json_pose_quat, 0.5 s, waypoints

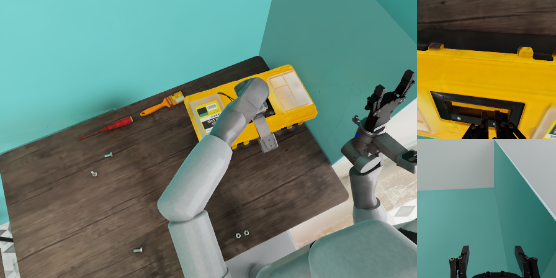R 305 -286 591, 29 2 96, 5 -100 0, 70. L 527 -112 218, 25 -19 -95, 6 98 -18, 9. Camera 153 210 1118, 35 -16 -92, -42 -91 0
{"right": {"position": [0.305, -0.286, 0.591], "rotation": [0.027, -0.148, -0.004, -0.989], "gripper": 0.070}, "left": {"position": [0.527, -0.112, 0.218], "rotation": [0.130, 0.019, 0.987, -0.096], "gripper": 0.009}}

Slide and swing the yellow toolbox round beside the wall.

{"right": {"rotation": [0.027, -0.147, -0.004, -0.989]}, "left": {"position": [0.530, -0.115, 0.208], "rotation": [0.130, 0.020, 0.987, -0.096], "gripper": 0.008}}
